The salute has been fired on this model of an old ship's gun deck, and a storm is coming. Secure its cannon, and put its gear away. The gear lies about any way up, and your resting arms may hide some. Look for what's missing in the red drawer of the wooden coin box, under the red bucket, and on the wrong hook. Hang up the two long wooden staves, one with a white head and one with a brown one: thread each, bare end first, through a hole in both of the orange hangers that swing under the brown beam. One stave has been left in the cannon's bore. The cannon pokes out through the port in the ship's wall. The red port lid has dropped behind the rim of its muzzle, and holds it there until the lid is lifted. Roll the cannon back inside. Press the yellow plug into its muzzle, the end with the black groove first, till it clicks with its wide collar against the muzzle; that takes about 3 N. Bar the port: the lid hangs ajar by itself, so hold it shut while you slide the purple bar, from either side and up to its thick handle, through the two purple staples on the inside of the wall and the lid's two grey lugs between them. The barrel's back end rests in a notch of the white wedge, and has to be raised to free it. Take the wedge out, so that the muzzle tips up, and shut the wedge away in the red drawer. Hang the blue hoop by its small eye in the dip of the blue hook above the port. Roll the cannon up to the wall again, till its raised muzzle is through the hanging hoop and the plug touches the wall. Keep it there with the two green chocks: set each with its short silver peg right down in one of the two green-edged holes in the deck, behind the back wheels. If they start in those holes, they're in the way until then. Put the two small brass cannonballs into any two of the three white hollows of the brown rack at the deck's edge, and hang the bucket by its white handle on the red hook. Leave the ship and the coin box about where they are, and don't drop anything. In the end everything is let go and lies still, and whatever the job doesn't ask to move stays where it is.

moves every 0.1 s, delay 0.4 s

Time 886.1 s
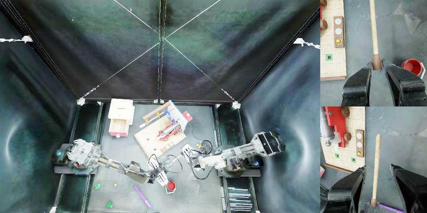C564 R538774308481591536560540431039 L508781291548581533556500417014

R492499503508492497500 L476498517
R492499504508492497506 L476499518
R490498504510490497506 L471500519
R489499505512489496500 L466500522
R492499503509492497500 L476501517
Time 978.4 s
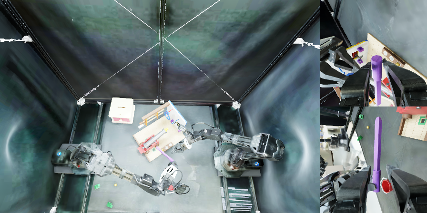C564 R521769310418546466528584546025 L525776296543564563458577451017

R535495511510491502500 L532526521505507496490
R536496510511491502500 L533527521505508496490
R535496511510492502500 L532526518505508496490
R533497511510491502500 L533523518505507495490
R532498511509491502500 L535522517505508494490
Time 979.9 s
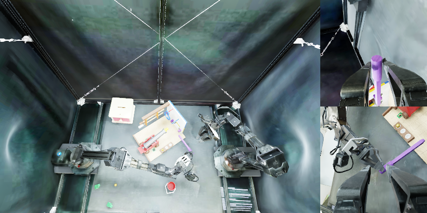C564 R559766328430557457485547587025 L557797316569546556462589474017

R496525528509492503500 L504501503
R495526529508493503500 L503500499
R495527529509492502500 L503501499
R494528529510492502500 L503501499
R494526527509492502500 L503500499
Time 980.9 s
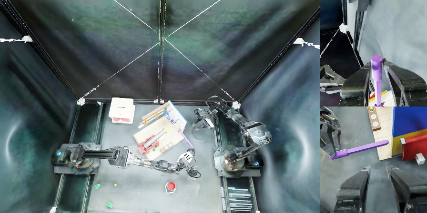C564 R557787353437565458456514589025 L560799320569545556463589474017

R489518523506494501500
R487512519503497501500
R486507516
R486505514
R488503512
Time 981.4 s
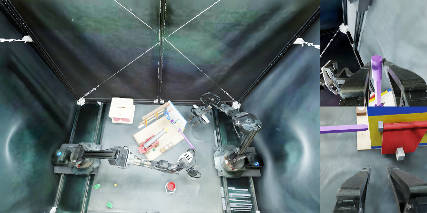C564 R554797365440569460445501583025 L560799320570545556463589474017

R492501506
R492502502
R491502499
R491503498
R491503498
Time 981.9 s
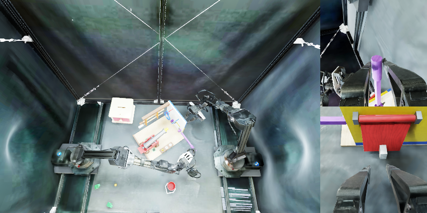C564 R549800371440569460443498582025 L560799320570545556463589474017

R491503499
R492503498
R495502499
R497500499
R498498500
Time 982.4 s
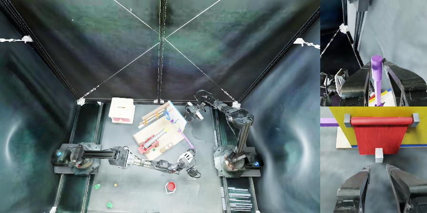C564 R546802371440569460443499582025 L560799320570545556463589474017

R498499499
R498498499
R498498499
hold
hold
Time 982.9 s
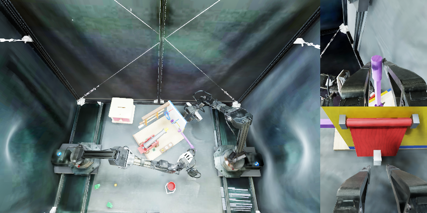C564 R545802371440569460443499582025 L560799320570545556463589474017

hold
R494502495 L498501502501499499490
R489504491 L496501504
R489505489 L495502505
R490506488 L496503504
R492505490 L497500503
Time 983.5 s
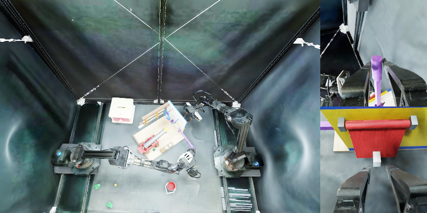C564 R544802371440569460444499583025 L560799320570545556463589474017

R493505491 L497500503
R494504492 L497500503
R498503493 L498498503
R497503494 L499497503
R497503493 L500495503
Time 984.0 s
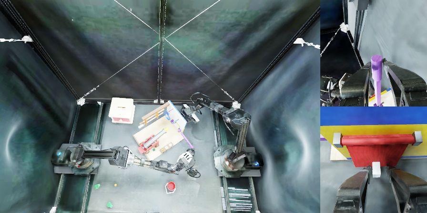C564 R539804368439569460444498583025 L560800321570544557464590475017

R495503492 L500496502
R497502493 L500496500
R498502494 L500497500
R499501494 L501498499
R499501494
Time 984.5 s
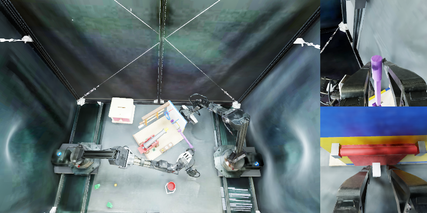C564 R537804366439569460444498583025 L559800322569544557463590475017

R499501494
R499501494
R499501494
R499501494
R499500495
R499500496
R498499497
R498499497
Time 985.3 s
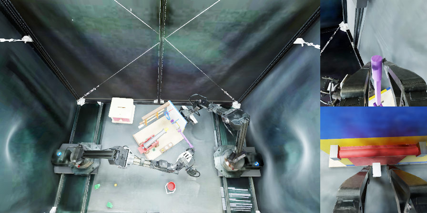C564 R537805366439569461445499584025 L559800322569544557464590475017

R498499497
R498499497
R498499497
R498499497
R499499497
R498499497
R498499497
R499499497
R498499497
R499499497 L498501503
R499499497 L497501504501499500490
R498499497 L495502506
R498499497 L494502507
R499499497 L494502509
R498499497 L493501511
R499499497 L493502513
R498499497 L492502514
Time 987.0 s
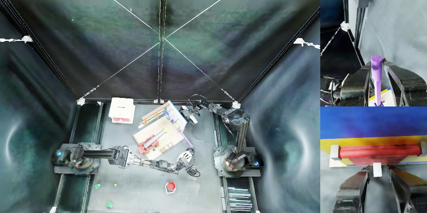C564 R537805366439569461445499584026 L559799322570543557464590475017

R498499497 L493502513
R498499497 L494502511
R498499497 L495501508
R499499497 L495501508
R499499497 L496501506
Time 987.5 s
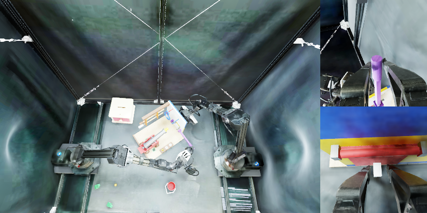C564 R537805366439569461445499584026 L557800324570543557464590475017

R498499497 L496500506
R498499498 L496501506
R498499497 L497501506
R498499497 L498500504
R498499497
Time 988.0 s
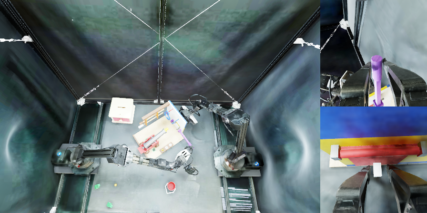C564 R537805366439569461445499584026 L557800325569543557464590475017

R498499497
R498499497
R498499497
R498499497
R499499497
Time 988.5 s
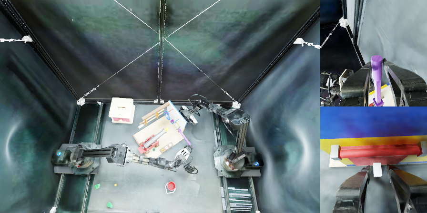C564 R537805366439569461445499584026 L556800326569544558464590475017

R499499497
R498499497
R498499498
R498499497
R498499497 L498501504500500500506
R498499497 L496501508
R498499497 L495499511
R498499497 L494499514
R498499497 L493500515
R498499497 L491501516
R498499497 L490500516
R498499497 L490501516
R498499497 L491501514
